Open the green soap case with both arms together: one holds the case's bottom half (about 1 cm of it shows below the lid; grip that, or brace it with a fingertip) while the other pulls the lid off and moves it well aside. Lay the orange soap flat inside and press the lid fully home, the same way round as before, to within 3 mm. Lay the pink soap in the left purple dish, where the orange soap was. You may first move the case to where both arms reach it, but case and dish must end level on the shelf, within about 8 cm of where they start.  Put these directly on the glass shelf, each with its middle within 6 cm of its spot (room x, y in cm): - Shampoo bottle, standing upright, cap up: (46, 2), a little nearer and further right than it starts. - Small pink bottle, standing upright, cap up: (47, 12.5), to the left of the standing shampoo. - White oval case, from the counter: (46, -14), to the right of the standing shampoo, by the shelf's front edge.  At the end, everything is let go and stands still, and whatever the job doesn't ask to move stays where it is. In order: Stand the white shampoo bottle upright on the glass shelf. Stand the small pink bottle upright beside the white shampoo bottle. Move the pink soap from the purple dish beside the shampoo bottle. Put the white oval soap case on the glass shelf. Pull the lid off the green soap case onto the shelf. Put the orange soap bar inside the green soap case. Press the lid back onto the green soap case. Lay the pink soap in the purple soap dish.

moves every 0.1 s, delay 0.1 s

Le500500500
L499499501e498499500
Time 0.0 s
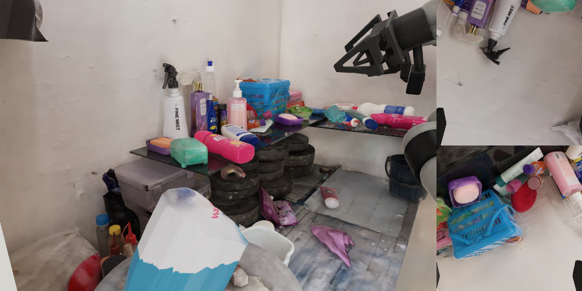C518 R610516490437561548424462447090e711539488 L561505405431540560451535420089e586553322

L497497501501501500500e497498501
L494495501502501499500e495499502
L492492501503501499500e494498503
L491489501504501499500e492497503
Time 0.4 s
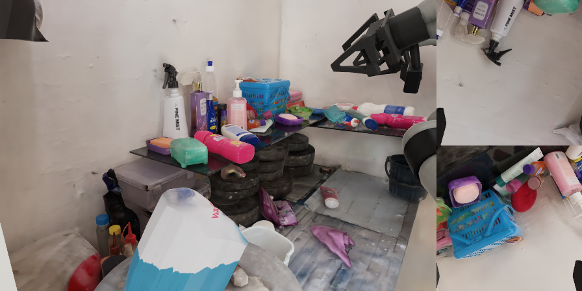C518 R610516490437561548424462447089e711539488 L559504405432540562451537422089e584553322

L490488502505502498500e491497504
L488487502505502498500e490496504
L487485502505502498500e489495505
L486484504506503497500e488495506
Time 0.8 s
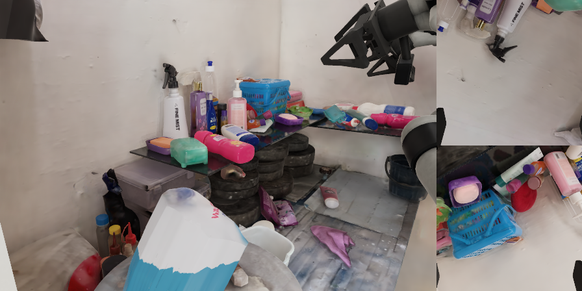C518 R610516490437561548424462447089e711539488 L554500406436539566450544426089e580552324

L485483505506503497500e487495507
L484483506506503497500e487494507
L484482507507503497500e486493508
L484482508507503497500e486493508
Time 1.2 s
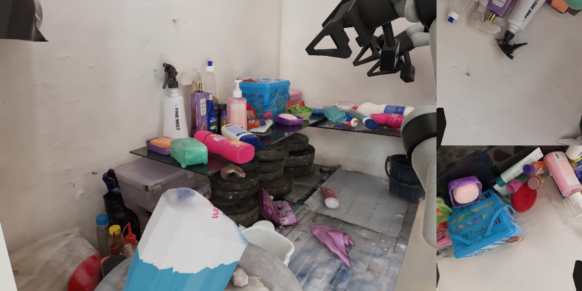C518 R610516490437561548424462447089e711539488 L547494410442538572449553432089e575549327

L484482510506504497500e485491509
L484482512506504496500e484489510
L484483515505504496500e484488511
L485483517505505496500e485487511
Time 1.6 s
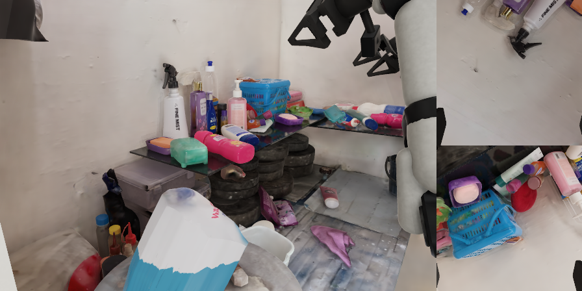C518 R610516490437561548424462447089e711539488 L540489415449536578450561439089e569546331

L486483519504505497500e485486512
L487484521504505497500e486485512
L490485524503505497500e486484512
L491487526502504497500e487482513
